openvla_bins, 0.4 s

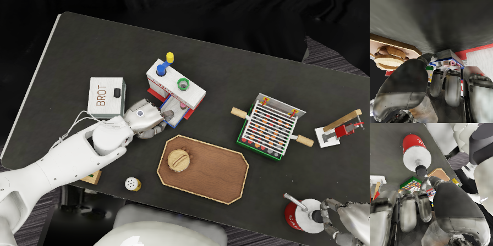R 346 236 755, -26 21 94, -14 96 -25, 0, tips -34 -98 191, -33 -101 193, -17 -80 100, 3 -81 93, 21 -87 83. L -56 -3 979, 43 10 90, 49 -86 -14, 0, tips -28 98 190, -29 105 191, -12 80 100, 7 81 93, 26 87 83. Camera 972, 0 -26 -96

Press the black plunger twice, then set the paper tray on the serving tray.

128 128 128 128 128 128 0 128 128 128 128 128 128 128 128 128 128 128 128 128 128 128 117 141 124 128 128 128 0 128 128 128 128 128 128 128 128 128 128 128 128 128 128 128
